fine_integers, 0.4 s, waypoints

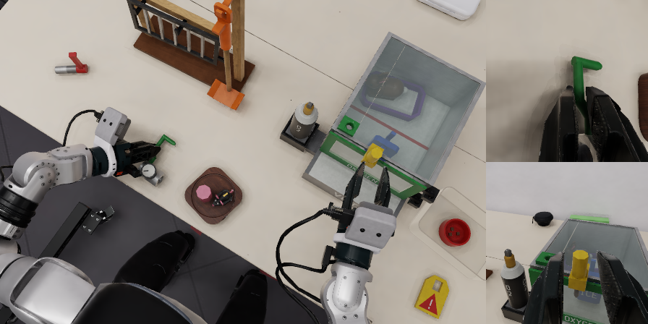R 356 -121 227, 97 26 -1, 26 -97 4, 27. L 250 228 20, 67 -40 -62, -4 -86 50, 10. Camera 145 -36 849, 20 12 -97, 52 -85 0
35611,-12145,22695,-21099,-3219,-20965,2668,24980,22814,2015,24424,2036,9614,1036

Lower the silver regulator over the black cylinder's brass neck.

35609,-12134,22708,-21073,-3233,-20984,2781,25164,22810,5543,24366,2013,9664,0
